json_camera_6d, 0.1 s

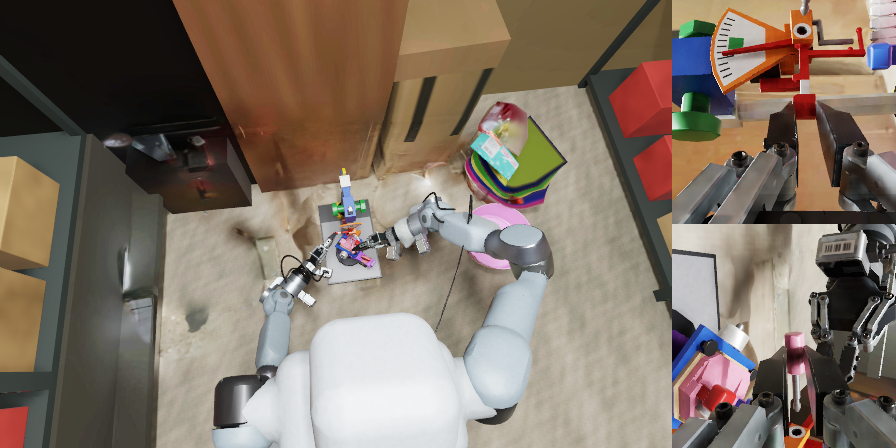R 65 85 1362, -85 36 39, -47 -17 -87, 11. L -6 39 1378, 60 -75 25, -2 30 95, 13. Camera 1493, -1 -34 -94
{"right": {"position": [0.065, 0.085, 1.362], "rotation": [0.242, 0.918, -0.315, -0.470, -0.173, -0.865], "gripper": 0.011}, "left": {"position": [-0.006, 0.039, 1.378], "rotation": [0.796, 0.582, -0.166, -0.023, 0.303, 0.953], "gripper": 0.013}}

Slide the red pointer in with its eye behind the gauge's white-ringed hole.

{"right": {"position": [0.065, 0.085, 1.362], "rotation": [0.242, 0.918, -0.315, -0.471, -0.173, -0.865], "gripper": 0.000}, "left": {"position": [-0.005, 0.038, 1.377], "rotation": [0.800, 0.575, -0.171, -0.025, 0.317, 0.948], "gripper": 0.000}}
